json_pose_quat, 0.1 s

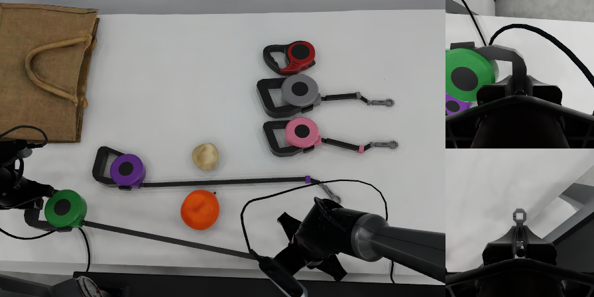R 124 -78 74, -3 -1 -100, -70 -71 2, 8. L 195 468 106, -3 0 -100, -7 100 0, 19. Camera 10 15 864, 38 9 -92, 5 -100 -7
{"right": {"position": [0.124, -0.078, 0.074], "rotation": [0.009, 0.925, -0.380, -0.011], "gripper": 0.008}, "left": {"position": [0.195, 0.468, 0.106], "rotation": [0.014, 0.033, -0.999, 0.001], "gripper": 0.019}}

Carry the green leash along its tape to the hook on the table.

{"right": {"position": [0.129, -0.086, 0.092], "rotation": [0.005, 0.920, -0.392, -0.004], "gripper": 0.000}, "left": {"position": [0.202, 0.446, 0.127], "rotation": [0.005, 0.033, -0.999, 0.002], "gripper": 0.000}}
